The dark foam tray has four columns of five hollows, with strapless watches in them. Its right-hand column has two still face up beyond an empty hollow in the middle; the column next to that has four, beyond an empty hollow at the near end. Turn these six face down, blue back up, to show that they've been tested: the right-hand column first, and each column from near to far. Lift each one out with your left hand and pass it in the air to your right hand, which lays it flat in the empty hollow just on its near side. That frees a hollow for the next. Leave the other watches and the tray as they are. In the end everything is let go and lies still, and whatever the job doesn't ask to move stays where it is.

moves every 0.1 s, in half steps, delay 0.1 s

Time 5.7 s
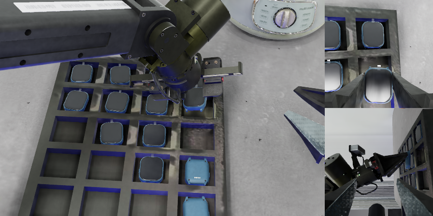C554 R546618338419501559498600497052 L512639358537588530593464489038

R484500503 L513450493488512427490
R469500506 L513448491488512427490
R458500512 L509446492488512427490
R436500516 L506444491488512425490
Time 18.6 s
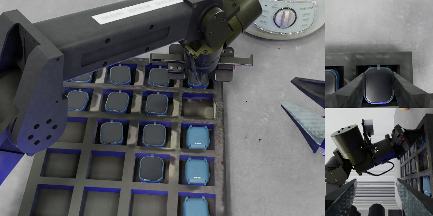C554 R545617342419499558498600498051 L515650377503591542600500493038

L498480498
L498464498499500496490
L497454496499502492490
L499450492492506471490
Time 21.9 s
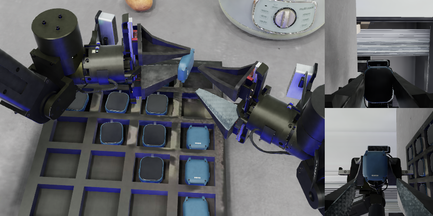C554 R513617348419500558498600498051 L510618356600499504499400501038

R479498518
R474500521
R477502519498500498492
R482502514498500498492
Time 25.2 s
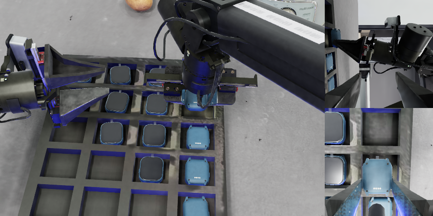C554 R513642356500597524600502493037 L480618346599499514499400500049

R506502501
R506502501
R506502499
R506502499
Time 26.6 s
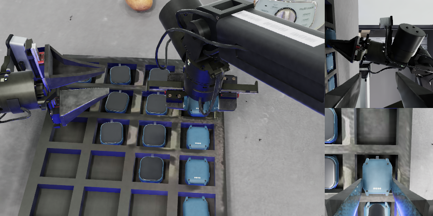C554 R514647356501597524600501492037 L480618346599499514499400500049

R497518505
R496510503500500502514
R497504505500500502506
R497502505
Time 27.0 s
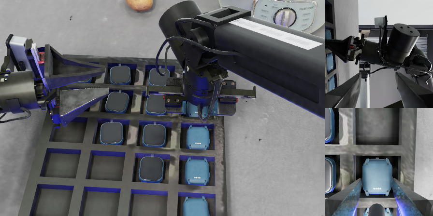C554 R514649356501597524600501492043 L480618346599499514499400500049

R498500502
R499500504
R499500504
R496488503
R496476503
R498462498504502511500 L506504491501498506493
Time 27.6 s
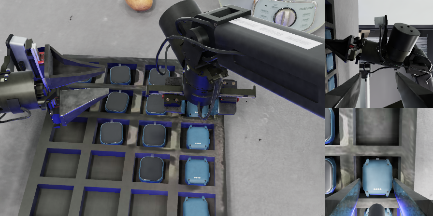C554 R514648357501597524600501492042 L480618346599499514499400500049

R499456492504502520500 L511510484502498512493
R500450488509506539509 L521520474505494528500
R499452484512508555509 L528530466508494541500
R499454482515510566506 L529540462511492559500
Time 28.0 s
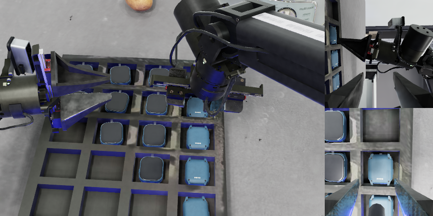C554 R514641353482594528597522490050 L483620342598512517513401498042

R497452482517510570500 L528550464511490569500
R496454478520510572500 L523548469512490575500
R493450475520508572500 L518548474513490577500
R496448470520508574500 L512544479515490577500
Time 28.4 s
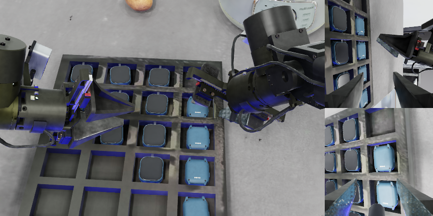C554 R518635348448576539578561486051 L488628335583552523554416493042

R500446467520510574500 L509540484517488576500
R503444461520510572500 L506538489516488574500
R506440456522508571500 L507536493516488574500
R512434447523508569500 L505536495514488575500
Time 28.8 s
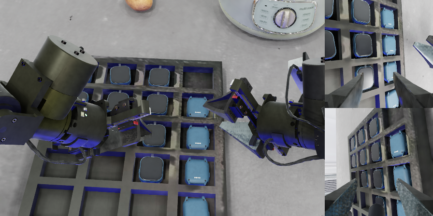C554 R520630340425543550543589487051 L491635331550581531586451490042

R517432438523508569500 L504534497516486572500
R518432435521506559500 L500536500514486564500
R518436435518504550500 L499534504513488557500
R515448448515502534500 L500530508509492537500
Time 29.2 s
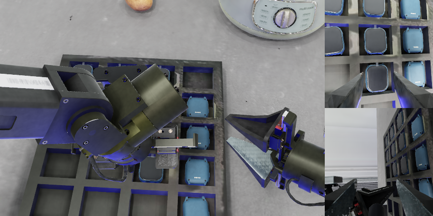C554 R524622328419509558507600495051 L493643329511592539599491492042

R511462461510500520500 L500524508508494521500
R504474479506498511500 L501510508505496507500
R500486488503498504500 L501498508505496503500
R497492493 L501492508
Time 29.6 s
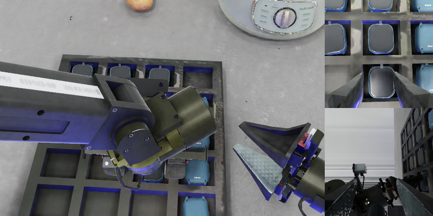C554 R525618324419499559498600499051 L493647330503592540600500494042

R497496494 L499494506
R499498494 L499494504
R499498494 L499494504
R499498496 L501496504
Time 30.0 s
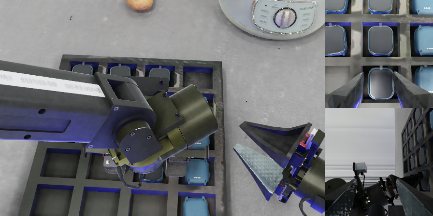C554 R525618323419500559498600498051 L493646330502591541600500495042

hold
hold
hold
hold
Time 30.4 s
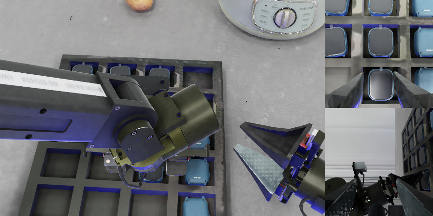C554 R525618323419499558498600499051 L493646331502591542600500495042

L504502497
L507504495498500498500
L505506495
L504508497
L504512497
L504516497
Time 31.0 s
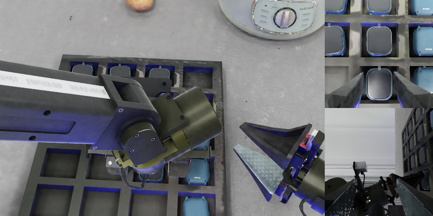C554 R525618323419499558498600499051 L494647330502591542600500495042

L501518496
L499518496
L501516496
L501514496
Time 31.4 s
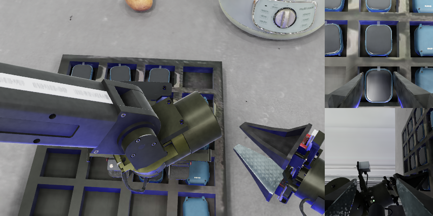C554 R525617323419499558498600499051 L494649330502591542600500495042

L501510496
L499508496
L499506496
L499506496
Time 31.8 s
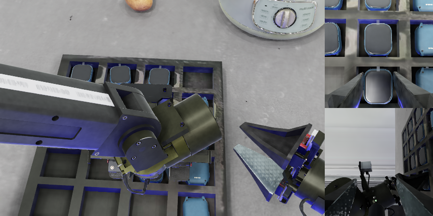C554 R525617323419499558498600499051 L494650330502591542600500495042

L499506496498502500485
L499506496498502500485
L500504498498500500491
L500504498498500500491
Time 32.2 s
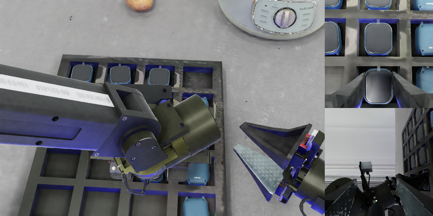C554 R525617323419499558498600499051 L494650330502591542600500495037

L500504498498500500491
L500492498
L500480498
L500462498497502496490
L500446502500502490490
L500442502496506470490
L499448504491508453490
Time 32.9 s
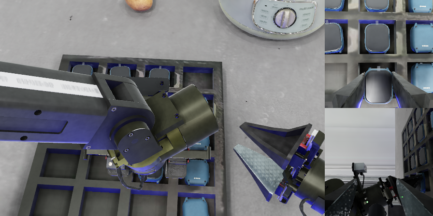C554 R525617323419499558498600499051 L494643328510592538599492493037

L500454508489510441490
L508456509489512433490
R492500501 L512456508489514429490
R484498503 L512454510491514429490
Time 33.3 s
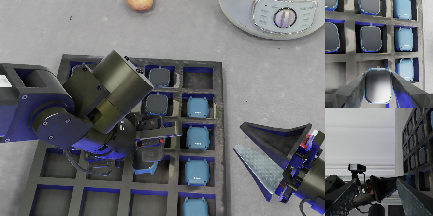C554 R525617323419499558498600499051 L493638329547584527588454492037

R467498508 L510452510491514429490
R456500513 L510450510492516426490
R436502516 L509446513492516426490
R422504519 L507442515492514424490
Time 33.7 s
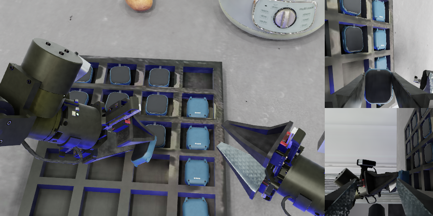C554 R516617324418499557498600500051 L493633330580559516560420493037

R416504520 L503440516492514424490
R417504522 L499438516492514426490
R430504519 L497436517494512434490
R442504517 L495436517497510442490
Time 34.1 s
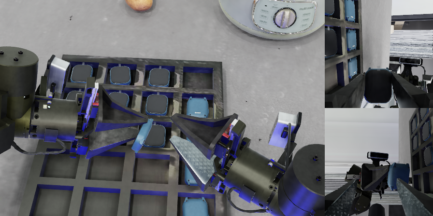C554 R500616327418498557498600500051 L493626333598521507521402501037

R462506513 L494444513500508457490
R476506511 L492454512502506469490
R489506508 L495468505503504483490
R495506505 L498480502503502493490
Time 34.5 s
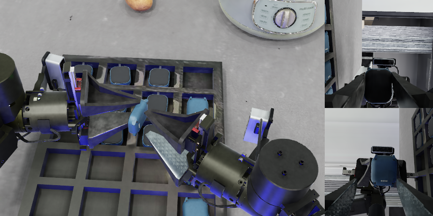C554 R494617328418499558498600500051 L492620335600501504501400503037

R499506504 L500484502
R498504502 L500488502
R498504502 L500490502
R498504502 L500490502
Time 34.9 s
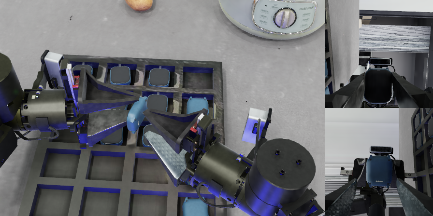C554 R494617328419499558499600499051 L492619335600500503500400503037

L500492502
L500496502
hold
hold
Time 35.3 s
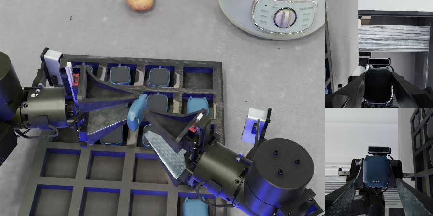C554 R494617328419500558499600499051 L492618336600500503500400502037

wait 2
R496498501
R491496504
R485496509
R482498512
R484500511498500500492
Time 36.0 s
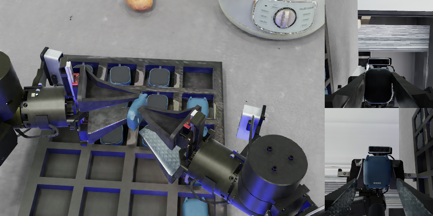C554 R491616330419499558499600499051 L492618336600500503500400502037

R487502509498500500492
R495502505500500500479
R498502502500500500483
R500500500500500500491
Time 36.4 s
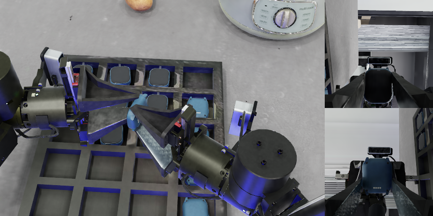C554 R490617331419500558499600499037 L492618336600500503500400502037

R500500500500500500491
R500500500500500500491
L500500500500500500514
L498498500500500498512
L491500504500500500508
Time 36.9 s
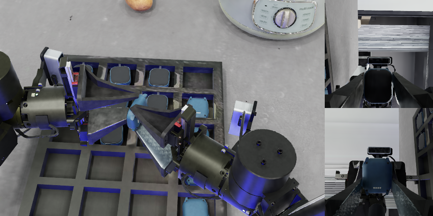C554 R490617331419500558499600499037 L492618336600499503499400501048

L483502505
R502500500499500494490 L461502511498498500500
R506500497497498486490 L444502517
R508504490492496471490 L426504516498482500500
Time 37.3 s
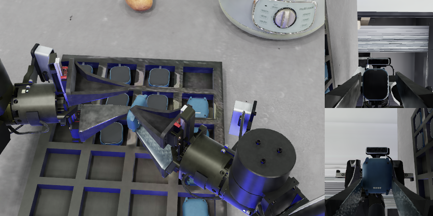C554 R490617331419503558503600498037 L485618339600499505499400500048

R509512484490494457490 L419506513496468501500
R507524472487490441490 L427502510498464498500
R507536464483488432490 L435500510498466498500
R509542460482488426490 L454500505498478498500
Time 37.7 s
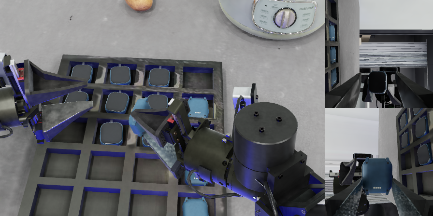C554 R491617327421532553533594493037 L471618341597499524499400500048

R513546459481490422490 L468502502498486498500
R515546459481490422490 L484502501498494500500
R516546458482490424490 L494502499
R518548458482490424490 L498504498
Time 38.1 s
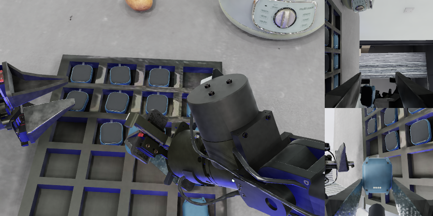C554 R491623320442570542572568488037 L467618341595499530499400500048

R518550458482490424490 L498506500
R519552460484490426490 L498504500
R519554462484492426490 L500504498
R520556468487492433490
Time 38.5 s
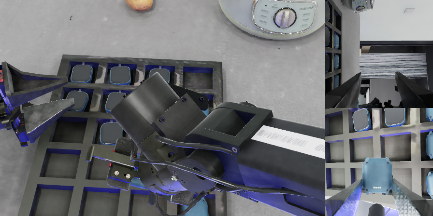C554 R491633313477593530596527490037 L467618341595499530499400500048

R521556474489494441490
R517548484493498465490
R513538491499502482490
R508518500501504494490
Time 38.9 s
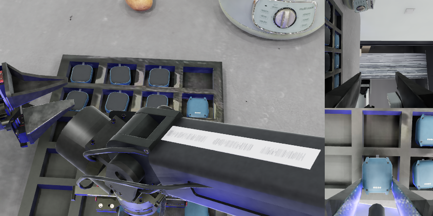C554 R492642309500597524600502493037 L467618341595499530499400501048

R507508503
R507500503
R507500503
R506500501
R506500501
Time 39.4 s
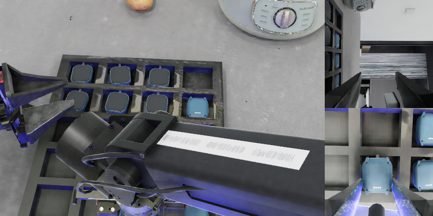C554 R492643309500597524600501493037 L467618341595499530499400501048

R506500501
R504500501
hold
hold
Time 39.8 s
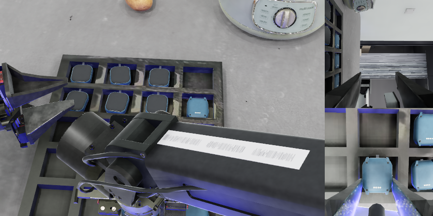C554 R493643309502597524600500492037 L467618341595499530499400501048

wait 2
R500508498498498500490
R499516496496498503490
R499524496
R495526497
R494524499
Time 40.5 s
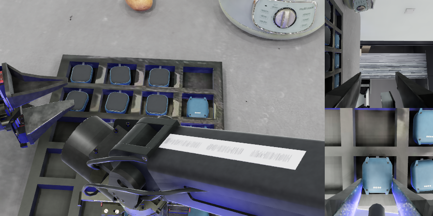C554 R494646309502597523600500491037 L467618341595499530499400501048

R494522499
R496512499498500502514
R495506497498498502506
R495502497
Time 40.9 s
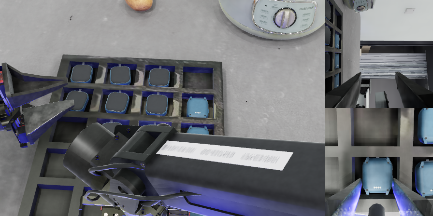C554 R493649309501597524600501491043 L467618341595499530499400501048

hold
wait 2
R500490498
R500478498
R500464498500502510500 L511504502499500504493
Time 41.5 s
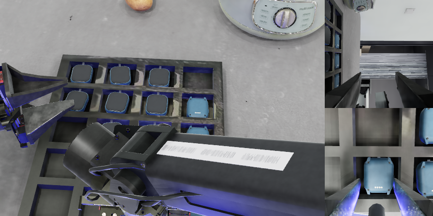C554 R493648309501597523600501492043 L467618341595499530499400501048

R500454502504504520500 L523508502500500510493
R505452505509506539509 L540518505503498526500
R508456509512508555509 L552528508504496540500
R507456513515510566506 L559540509503496558500
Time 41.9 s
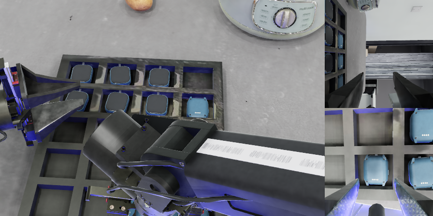C554 R496640308482595527597521489050 L474619341595511531512401498042

R506456519517510570500 L556550508503496569500
R510454520518510572500 L548552505504496577500
R512450522518510574500 L540550507505494578500
R517448523520510574500 L532546508507494578500
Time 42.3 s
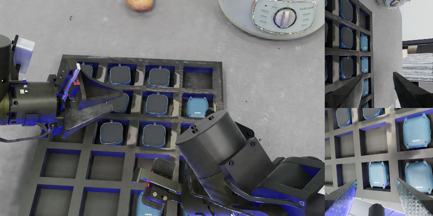C554 R502635311448577538578560485052 L485627342580550533554416496042

R521446525520510574500 L526542509506496576500
R527442525520508574500 L522542510506496576500
R532436527522508573500 L520540508506494576500
R544432528524508571500 L518540509508494576500
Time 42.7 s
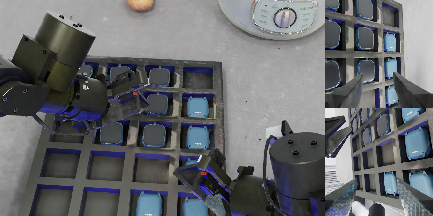C554 R510630315426545550544589486052 L491634343549580535586450493042

R555428530524508571500 L514540512508494574500
R556430526522504561500 L510542512506494566500
R555430522522502551500 L506540511505494560500
R541444515517500534500 L504534509503494538500
